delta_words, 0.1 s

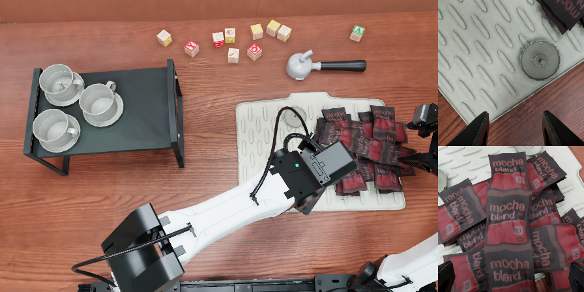R 398 757 286, -59 77 24, 39 1 92, 83. L 134 759 192, 14 96 24, 81 3 -59, 38. Camera 895, -3 94 35, 100 3 0

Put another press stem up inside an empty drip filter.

R right 0 tipaway 0 close 1 L right 28 down 18 near 5 tipnear 1 cw 1 close 1
